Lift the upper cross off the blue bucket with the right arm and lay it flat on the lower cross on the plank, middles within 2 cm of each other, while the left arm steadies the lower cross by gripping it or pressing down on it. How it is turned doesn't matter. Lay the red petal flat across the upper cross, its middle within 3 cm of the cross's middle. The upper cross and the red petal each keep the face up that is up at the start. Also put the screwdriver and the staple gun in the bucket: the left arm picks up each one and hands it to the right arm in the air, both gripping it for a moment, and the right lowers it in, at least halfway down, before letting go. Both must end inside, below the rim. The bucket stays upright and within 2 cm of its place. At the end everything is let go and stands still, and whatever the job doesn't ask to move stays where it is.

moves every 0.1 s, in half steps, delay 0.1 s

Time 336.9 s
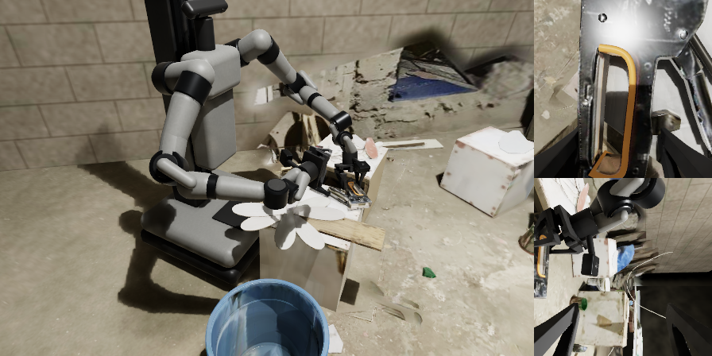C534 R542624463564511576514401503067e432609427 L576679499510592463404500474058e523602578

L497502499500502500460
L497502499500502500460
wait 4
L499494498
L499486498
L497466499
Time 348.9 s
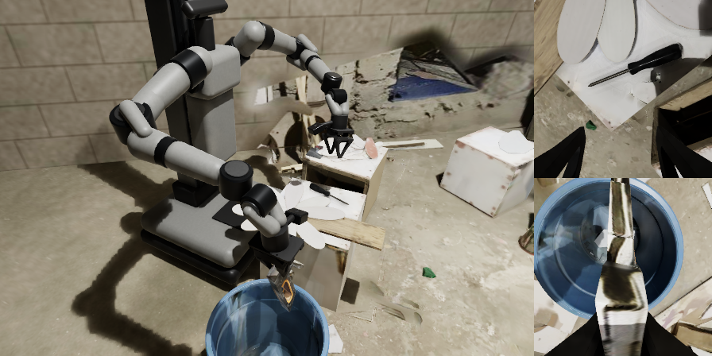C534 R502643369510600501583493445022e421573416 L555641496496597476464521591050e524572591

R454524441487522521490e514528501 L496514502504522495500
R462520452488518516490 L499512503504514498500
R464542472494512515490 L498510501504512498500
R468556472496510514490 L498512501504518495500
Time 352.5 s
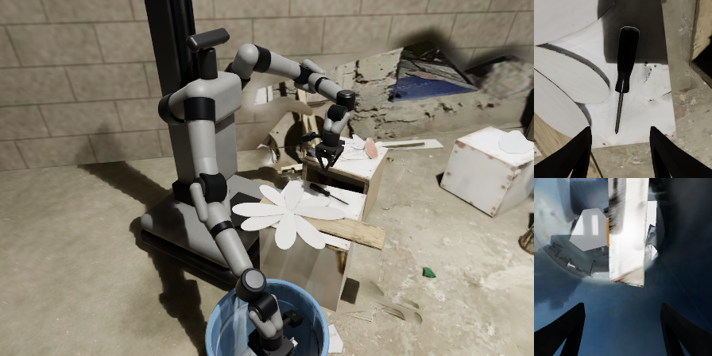C534 R498718357499600490574495433059e456627431 L550653494500600494562505578045e531592577

R471494505503500510500 L501510497504518495500e505482479
R478462505502500508500 L501500497503512496500
R478438505502500508500e423588533 L503492496501508497500
R488430495e403628544 L504496498
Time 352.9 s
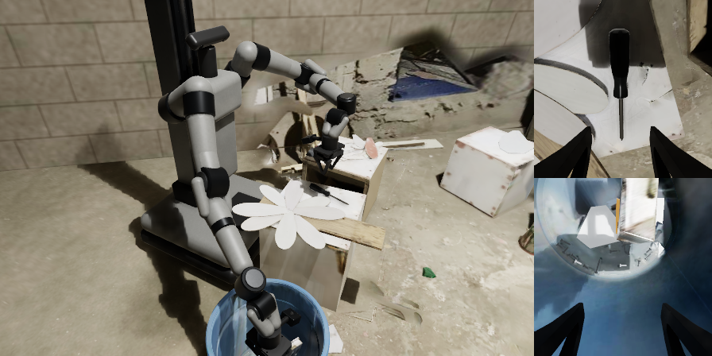C534 R496716357496600492574497433060e456624430 L549656494502600498571500571045e531591574

R480420502e392642548 L504500500
R445440524506504511500e411600537 L503502501
R445448525506504511500e436558521 L504502503e499486498
R467472511504502507500 L504502503e499486498
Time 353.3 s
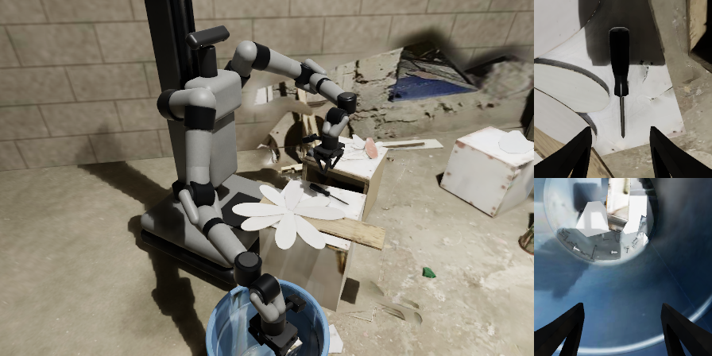C534 R498700357498600490575495434060e445637435 L549655494502600498571500570045e532591573

R481470503503500505500 L505500502
R480466504504502507500 L503502501
R483456502
R485466501
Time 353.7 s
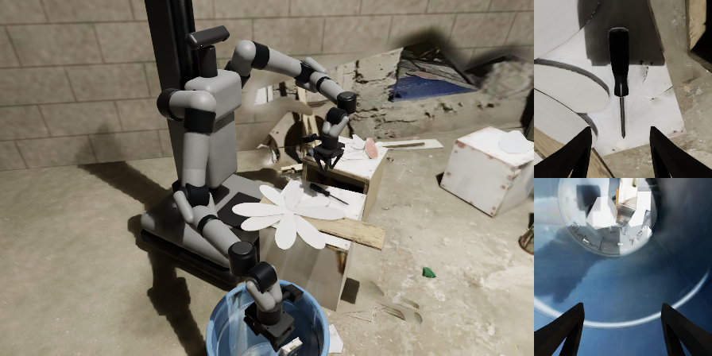C534 R496690357497599491575496434060e441639435 L549655494502600498572500570045e532589573

R483480502503502505500e472494483
R483488502503502505500e458486473
R479490500502502508500
R477494499501502506500
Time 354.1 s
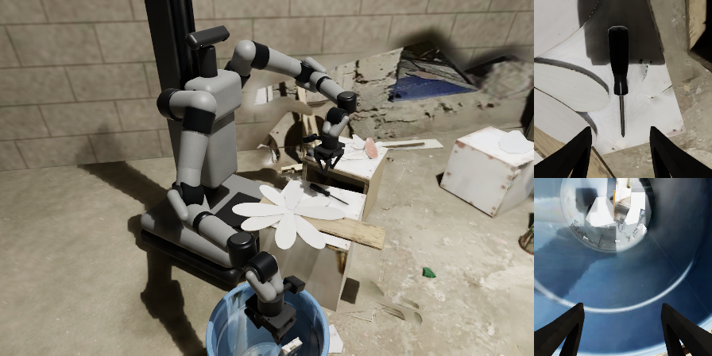C534 R497683357498600490575495434060e438637432 L550655494503600498572500570045e532589573

R481498503503502505500e472488481
R484498504504502507500e471484480
R482500501502502508500
R482494496
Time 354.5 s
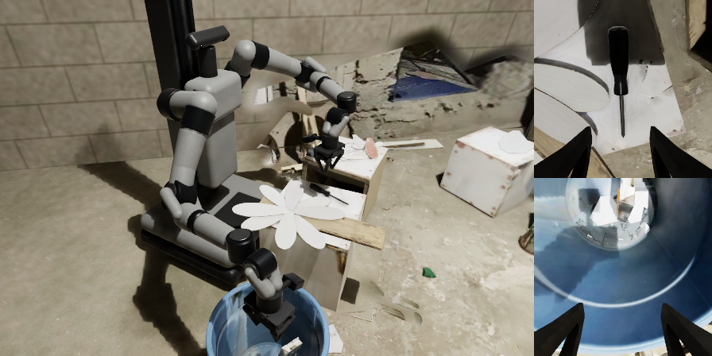C534 R496681357497600491575497434060e434634429 L550655494503600498572500570045e532589573

R488498500e477484483
R488504502e481486486
R486508499
R486506496
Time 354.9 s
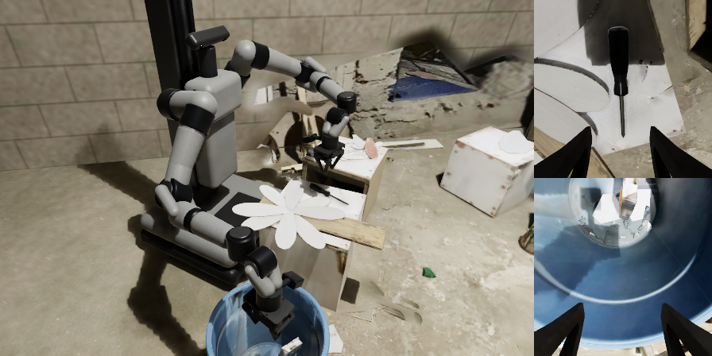C534 R495680358496600492575498434060e431631427 L550655494503600498572500570045e532589573

R488508500
R488508500
R488508500
R493508499
R493508499
R496504500
R496504500
R497504499
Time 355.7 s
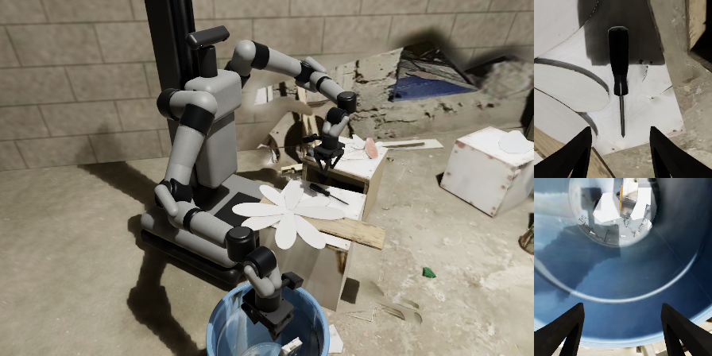C534 R495680358495600492575498433060e431631427 L550655494503600498572500570045e532589573

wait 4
L500512500500500500493
L499522503500500500493
L494542506500498500500
L488558507498496501500
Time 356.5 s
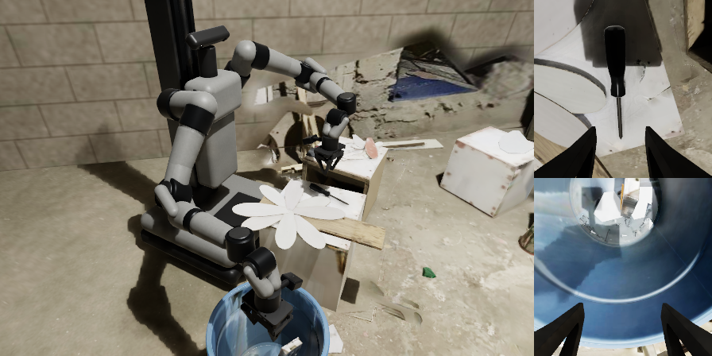C534 R494680357495600492574498433060e431631427 L550658495504600498571499570038e531591573

L485568506
L490562508498496501500
L491548505
L492536502
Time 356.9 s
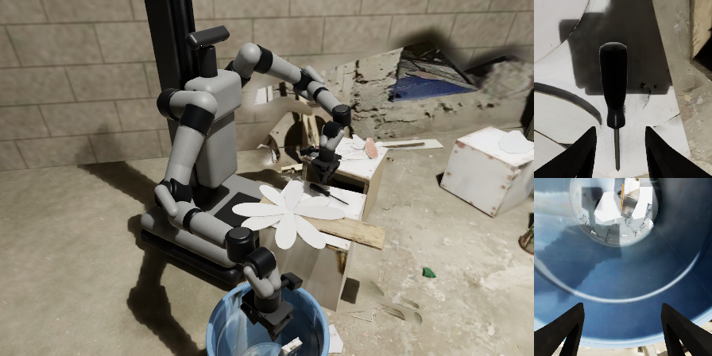C534 R494680357495600492574498433060e431631427 L549670496504600498570499572038e531598575

L497532499
L496530497498498501500e496536500
L496524497e496534500
L495520496
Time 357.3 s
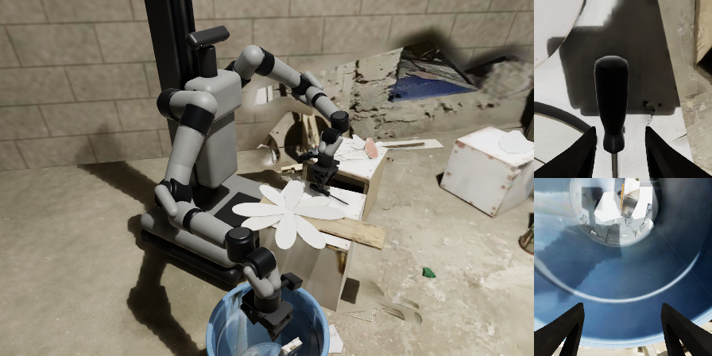C534 R494680357495600492574499433060e431631427 L548676497503600497568500573038e530603576

L496516497
L498514496
L501514497
L498514496
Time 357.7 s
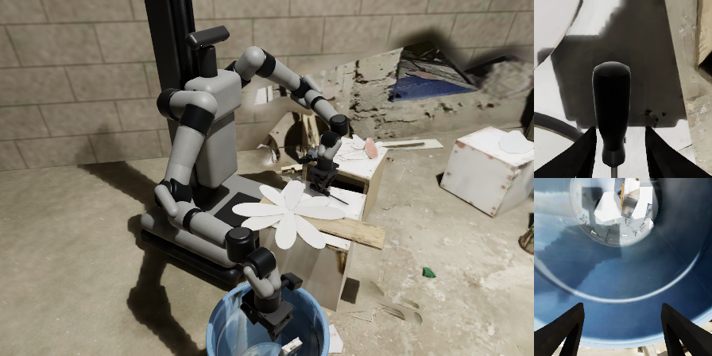C534 R494680357495600492574499433060e431631427 L548679497504600498568499573038e529606575

L498512496
L498508496500502500462
L499504498500502500462
L500502500500500500477
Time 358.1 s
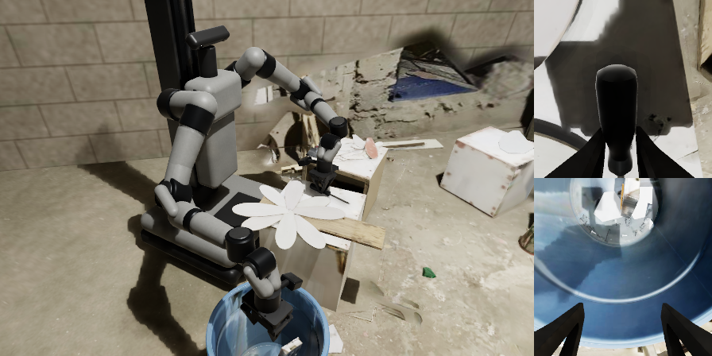C534 R494680357495600492574499433060e431631427 L548680496504600498568499573022e529607575

L500502500500500500480
L500502500500500500480
L498502501501502502480
hold
hold
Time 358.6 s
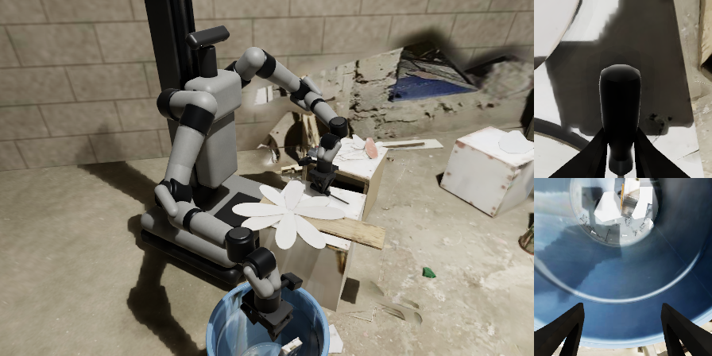C534 R494680357495600492574499433060e431631427 L548680496504600498569499573021e529608575

hold
hold
R501490502 L500492500
R503480501499498498500 L500482500
R514468504498494492496 L502462499
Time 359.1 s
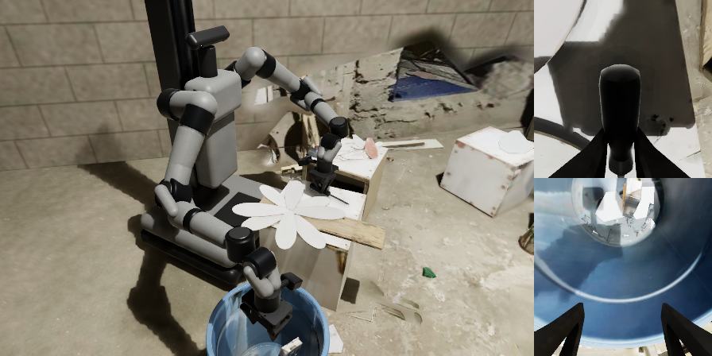C534 R494679358494600492575499433060e430630427 L548680496502600497569501573021e529607575

R523466508498492488500e472474481 L504446498499500498490
R536476516497486481500e464472481 L509440491494494501490
R544482517493480479500 L510440481490490503490
R552488519494478472500 L516450466486484508490
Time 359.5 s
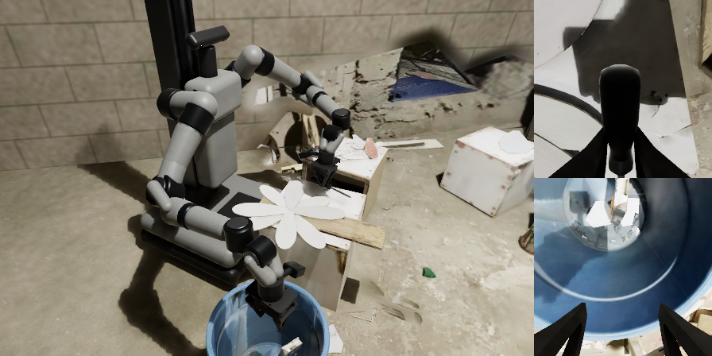C534 R499672359504599489578490439056e427627424 L548670495500600495567504574021e530602575

R558498527494476469500 L522456453479480512490
R560506531496476468500e483504502 L524466448475478513490e501522493
R564506533496474468500e487502501 L518472442475478516490e500532491
R559500529494474472500 L514480442474476519490
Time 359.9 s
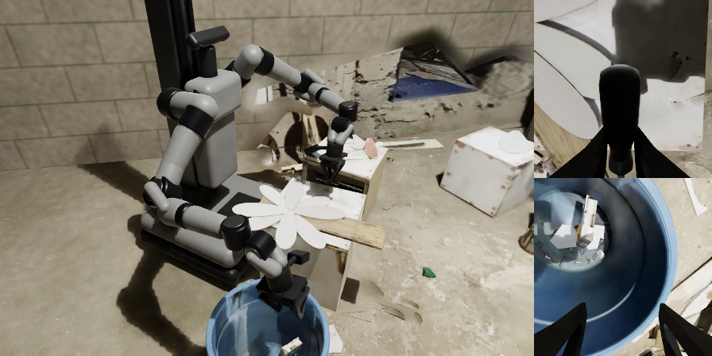C534 R511671363527596487583471452056e424629425 L553661486495598481556519581021e531601574

R561498528494476469500 L514480442474476519490
R563500532496476468500 L518474442473476517490
R561504532496476468500 L517474440473476517490
R560502531496476468500 L516474441473476517490
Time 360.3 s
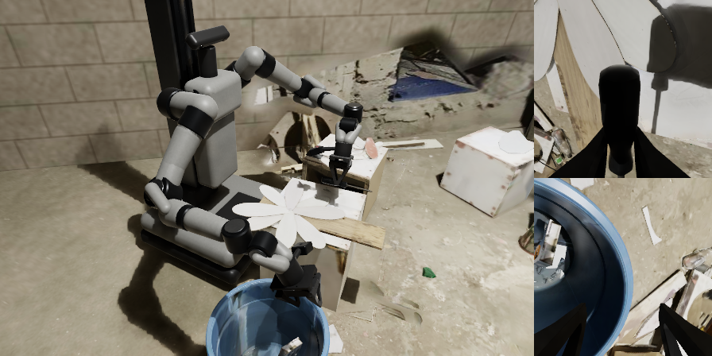C534 R523669368548587488582451469056e425630426 L556657475488592462538539584021e531606572

R563500532496476468500 L516476441473476517490
R564492529495478471500 L518474442473476517490
R564486529494478469500 L518474442474476519490
R557474542501476470500 L518472442474478519490e492544477
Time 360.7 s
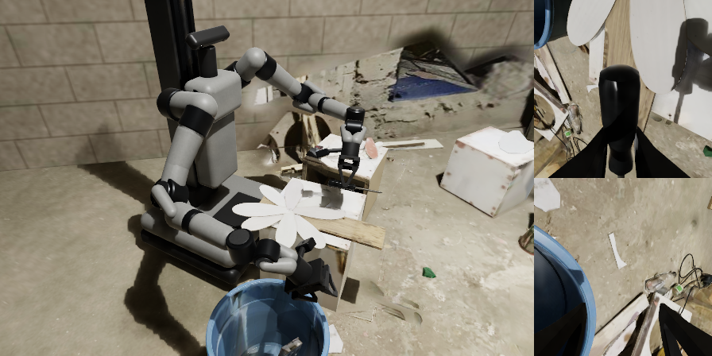C534 R534668374566575495574434484056e429631427 L560652464486582444519558580021e530612569

R549466551508478473500 L518472442473478517490e491546475
R533472535506486483500 L508486461483486511490
R526464538510488485500 L506490469487488509490
R522458547516486484500 L513484465485484510490
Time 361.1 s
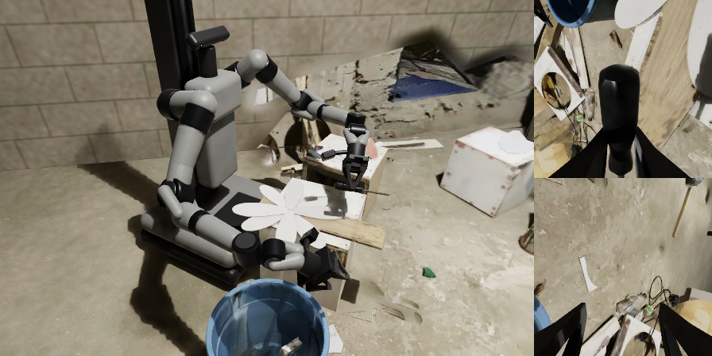C534 R542663381576565506565425491056e433631427 L563648455486572432503569572021e529618565

R521454555516486484500 L515478460481484511490
R521450555516486484500 L511480462481486511490
R519448560517484486500 L514482463481484511490
R517452559518484488500 L517482461483482511490
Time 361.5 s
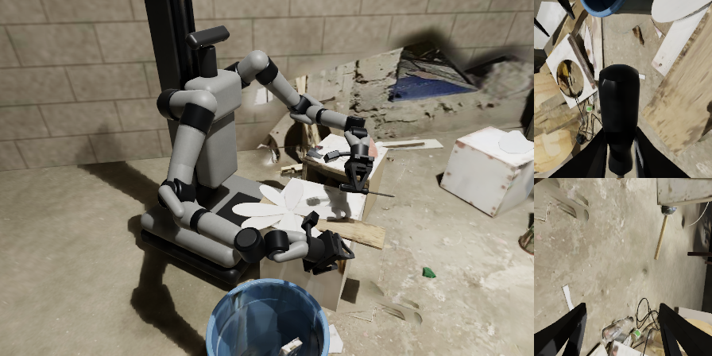C534 R546654391580556520559420488056e433631427 L565644448488562422490577563021e528621562

R518448561517484486500e509512509 L515482460483484511490
R520446562519484485500e512514509 L515480462481484511490
R520446562519484485500 L515478462481484511490
R517448557519486485500 L515482462482484510490
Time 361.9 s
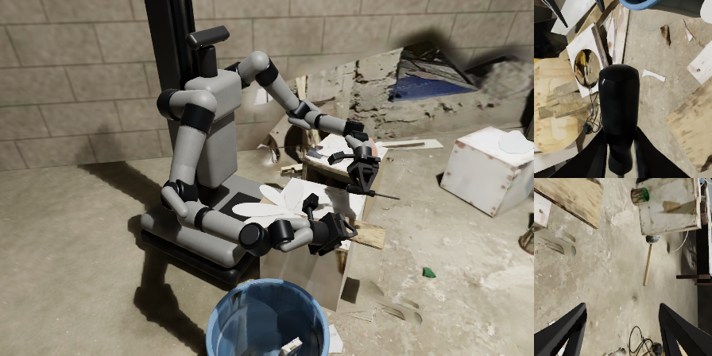C534 R549644402582546534554417484056e435632428 L568640440493551414477583552021e527625558

R518442561518484483500 L517480461482482510490e484530468
R517450559517484486500 L516480464482484510490e484530468
R511468540511490491500 L507488476488490507490
R510472531510492492500 L505490479491492505490
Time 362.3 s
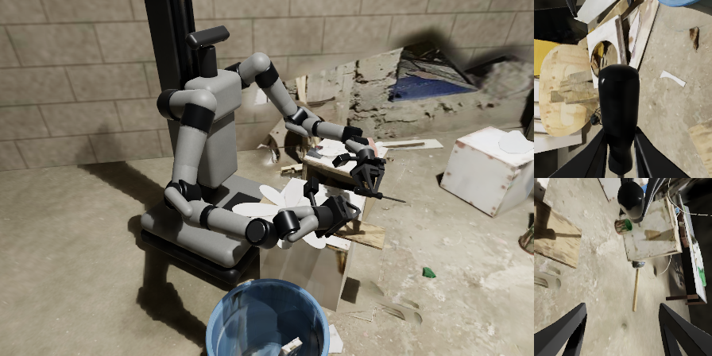C534 R552635411582534546548415479056e437633429 L570637433498541409467586539021e524630553

R508472532510492492500 L511490483491490505490
R509474534510490492500 L508488482491492505490
R507478528508492493500 L510490485492494502490
R507480521506494494500 L510492490494494501490
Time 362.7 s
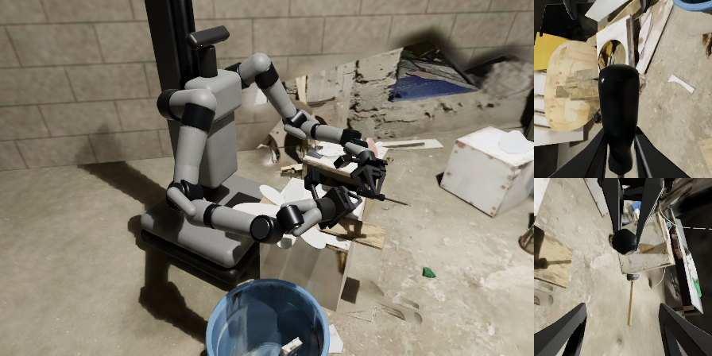C534 R553630416581529552545414477056e438633429 L571635430501537407462586533021e523631550

R504486516507496496500 L507494492496494500490
R504488516507496496500 L505494493496496502490
R504488516505496497500 L505494493496496502490
R503488519504496495500 L504490491494496501490
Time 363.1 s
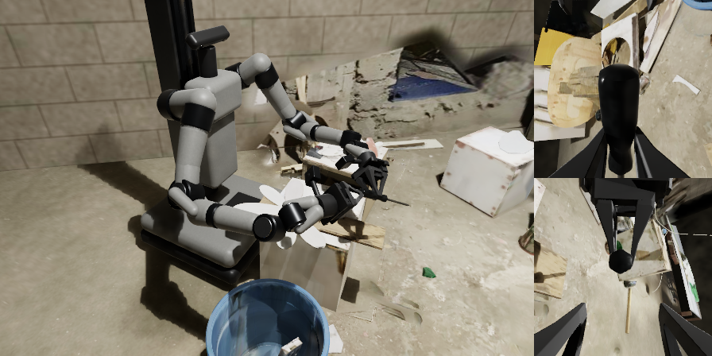C534 R554628418580526554544414475056e439633430 L572635429503535406460586530021e522632549

R503484519504496495500 L507492492494494501490
R503488514504496495500 L506496494
R503494510 L505498497
R501496506 L504498500
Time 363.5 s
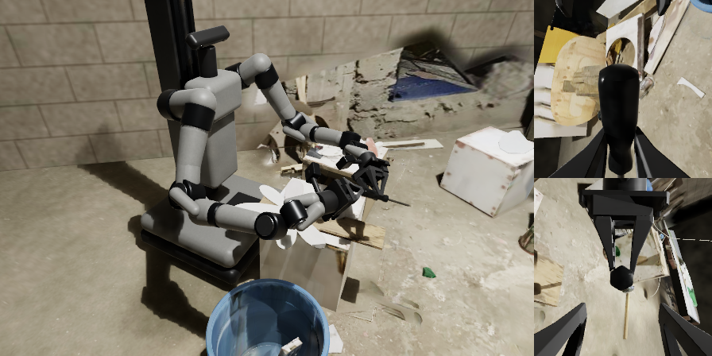C534 R554626421580524556543413475056e439633430 L572634427504532405458586527021e522633547

R500498504 L504498500
L504498500
L504498500
hold
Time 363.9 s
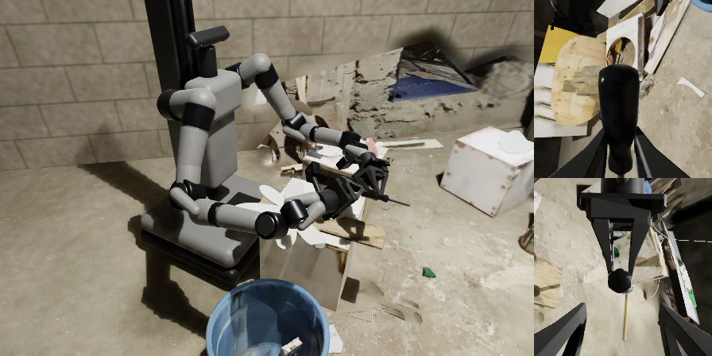C534 R554625421579523556543413475056e440633430 L573634427505532405458587527021e522633547

hold
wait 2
R507504505503498501500
R513508511504496500500
R521510518506496499500
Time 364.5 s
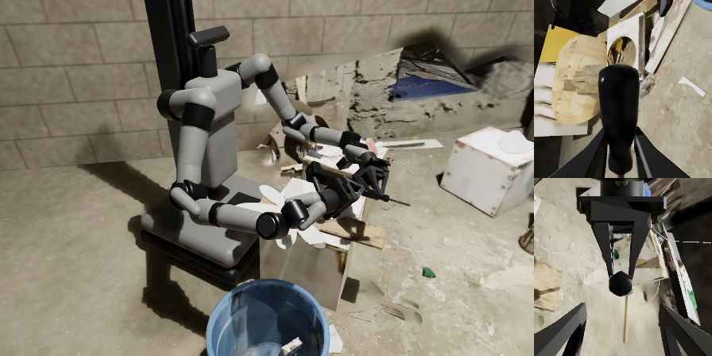C534 R555626422579522557543414474056e441633430 L573633427505532405458587527021e522633547

R528508521506496499500
R519506514
R518504513
R520506512
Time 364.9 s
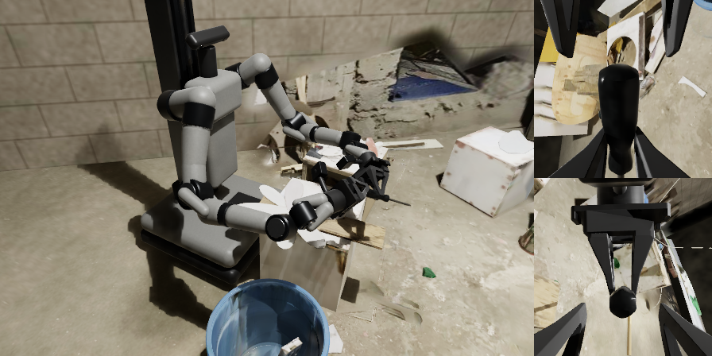C534 R559627426577519561544415471056e445634432 L573633427505532405458587527021e522633547

R522508511500500500500
R516506509
R514504504
R512502505
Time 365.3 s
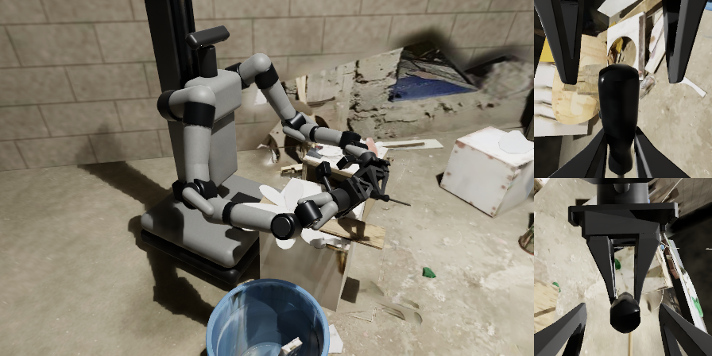C534 R562628428577519561544415471056e447634433 L573633427505532405458587527021e522633547

R513504507
R512504505
R511504503
R510504501
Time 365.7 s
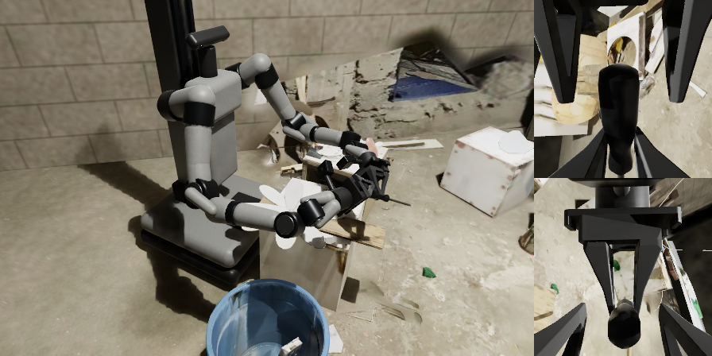C534 R564628430577519561544415472056e449634433 L573633427505532405458587527021e522633547

R507504501497500499460
R504504500497500499460
R503502496498502501460
R501502497500502500479
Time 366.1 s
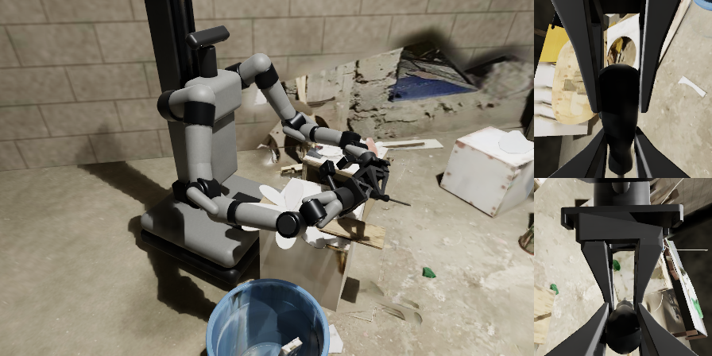C534 R565629430577519561544415471021e450634434 L573633427505532405458587527021e522633547

R501502497500500500481
R501500497497500499481
R501502497498500501481
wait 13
L500502500500500500540
L500502500500500500540
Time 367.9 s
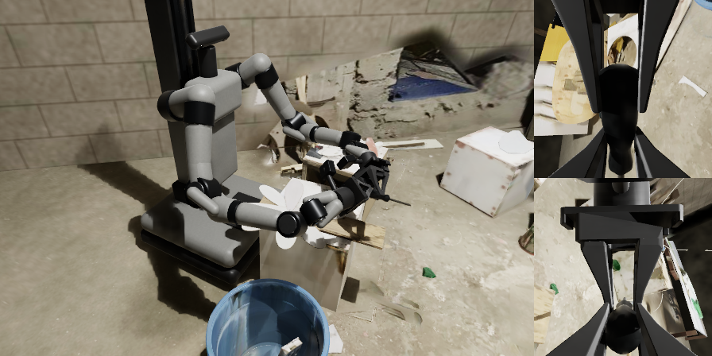C534 R565628430577519561544415472021e450633433 L573633427506532405458587526023e522633547

L500502500500500500535
L500502500500500500514
hold
hold
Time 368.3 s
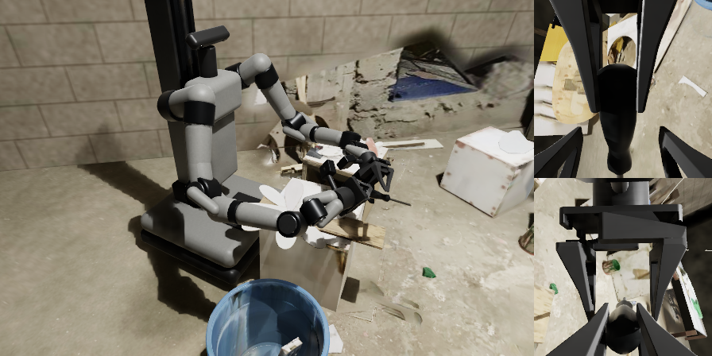C534 R566628430577519561544415472021e450633433 L573633427506532405458587526060e522633547

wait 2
L499500507
L498498513
R496502497 L498492526
R494502497 L502494540
R486502487502504504490 L509498557505498504509
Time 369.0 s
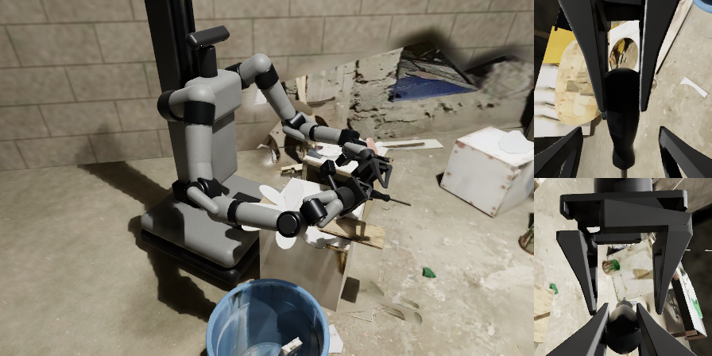C534 R565628430577519561544415472021e449633433 L572631430505531405459587526060e522633550

R479502479503506505490 L510502563509496504509
R473504463503512514490 L514510567513492507505
R471510456504516520490 L516516566516490507500
R469512451506520527490 L522524568519490510500
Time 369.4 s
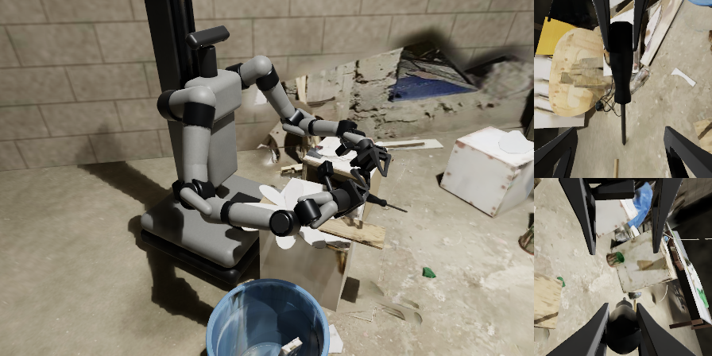C534 R562629425579524557548418468021e445634432 L574630441508536407455584529068e521634559

R469516448507522530490 L526526568522490511500
R469516448507524530490 L526526568522488511500e495500537
R469516448506524531490 L525524566521488509500e493502533
R468516449506522531490 L521526566522488511500
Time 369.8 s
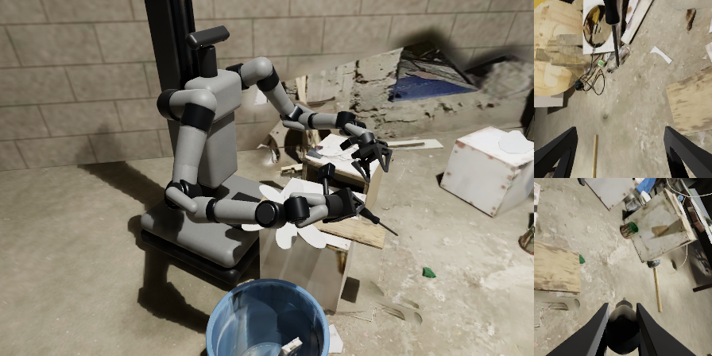C534 R557632415581538545557431456021e436632429 L580634454512550414448577537068e521632568

R468514449507522530490e478490489 L521526566522488511500
R469512448507524530490e484488491 L523522567521490509500
R469514453506524531490 L523524567521490509500
R470516450506524531490 L523524567522488511500
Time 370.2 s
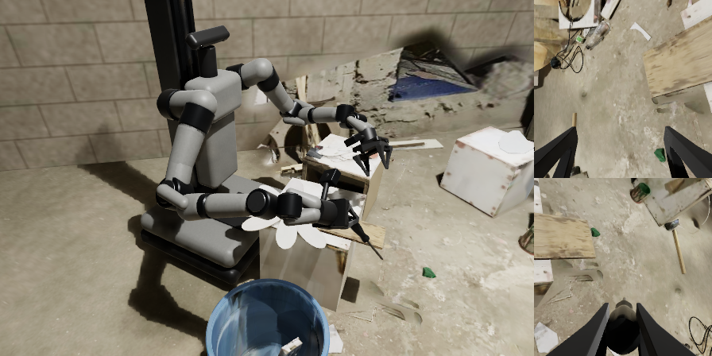C534 R551635404577554534562448442021e432629426 L584638467515563423440567543068e521630574

R470508446503524530490 L522522565522488511500
R472504445503524530490 L523520567521488509500
R471506447504522532490 L523518567521488509500
R464510451506522531490 L523518567521490509500
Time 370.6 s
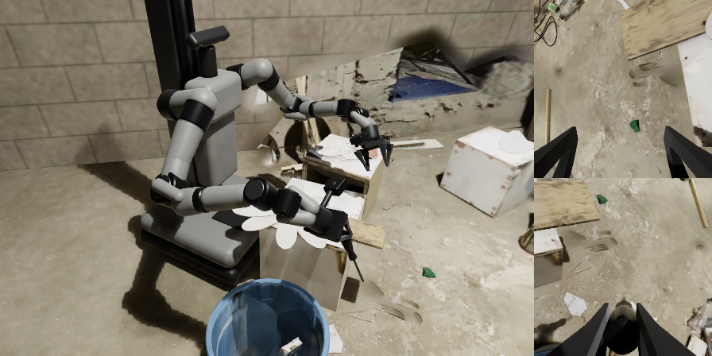C534 R545638394568569524561464429021e431623423 L589643480516574435432556547068e521627579

R454514450504524532490 L522520565520490512500e502488515
R444512456501522531490 L525514562518488508500e502488512
R437510464500518530490 L524518560518488508500
R446508473498514522490 L516516546515492506500
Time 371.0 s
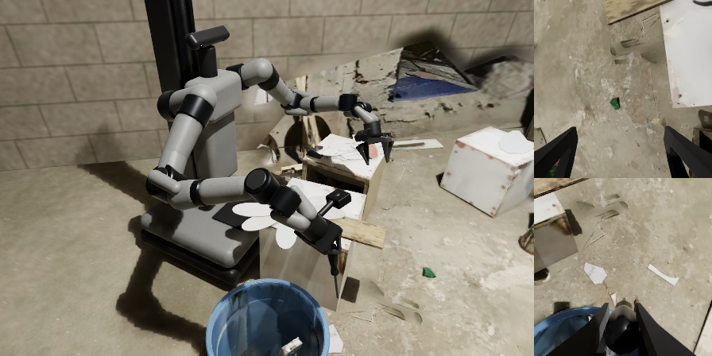C534 R535641385555582516555479419021e430616419 L592646492515583446425545549068e522624583

R446508480497510520490 L516512541514492504500
R436514483498510522490 L519510542514492504500
R426518477497514524490 L521512546515492506500
R426518477498514526490 L517512543513492507500
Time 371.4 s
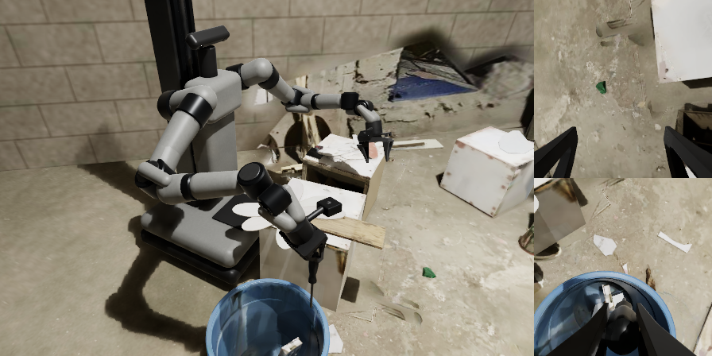C534 R524643380543590511551486415021e425610418 L595649500514588455422538549068e522620585

R426514477497514524490e467452491 L513512541512492505500e506472515
R427512476497514524490e468448492 L513512541511492503500e506468515
R428518480497514524490 L512512539511494503500
R428522480499514523490 L513510536509494504500
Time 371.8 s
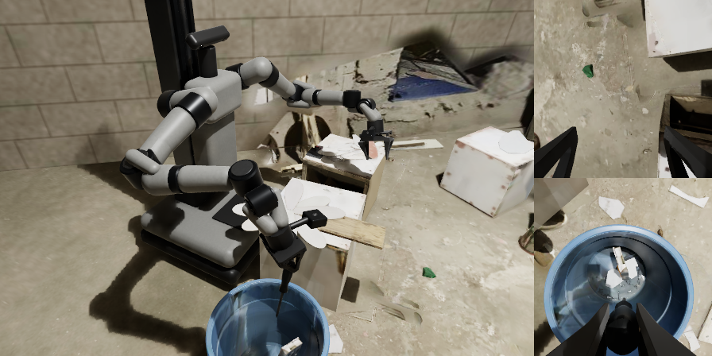C534 R509645375529596505543492410021e419602416 L598651508513592463418531548068e523616587

R435522486501512522490 L507512530509494504500
R445540487502510520490 L507514533512494505500
R453556489500508516490e491488500 L507516537512494505500e503472510
R463550491500508512490e494490501 L509512534509494504500e504470511
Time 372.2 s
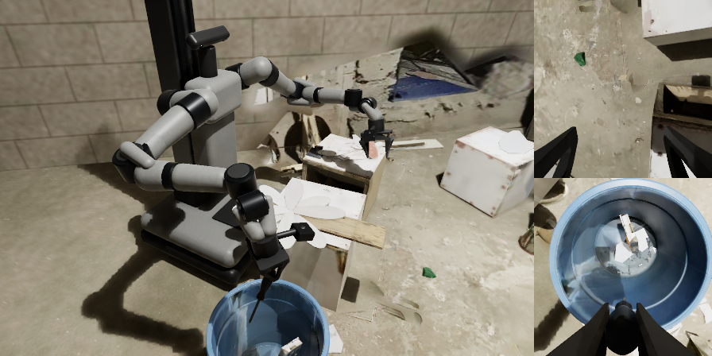C534 R498651372516599503538497407021e416598416 L599653513512594469416526547068e524614588

R478556494501506506490 L511508533508494502500
R494560494 L511504528507494501500
R495574496 L508512532508494502500
R496588505 L509514534509494504500
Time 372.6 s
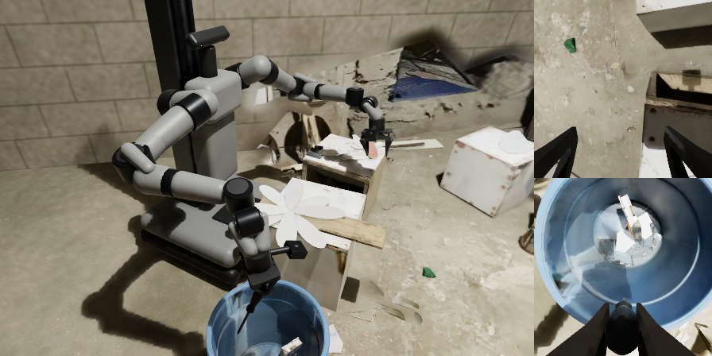C534 R494661370512599502534498406021e416600416 L601654519512596474414523546068e524609590

R497586504 L509514534509494504500e505476504
R501580502 L508510532509494504500e505474504
R501554502 L508502523505496502500
R501556502 L510502522505496502500
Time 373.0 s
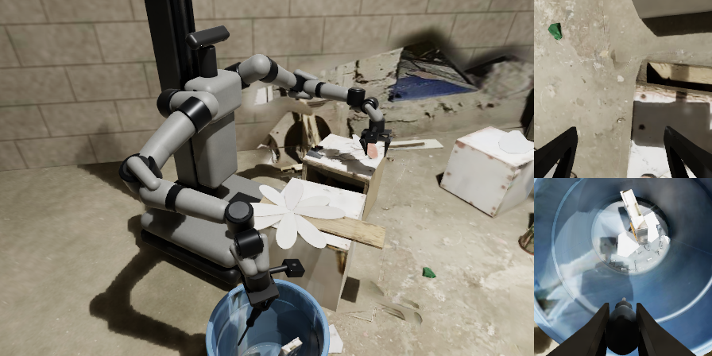C534 R493676371511599503534499406021e417608418 L602657525509598480412517544068e524606590

R502566499 L507508526507494501500
R502580499 L508512532508494502500
R502560508 L503510521506496503500e503480501
R501558506 L505510525508496502500e504478500
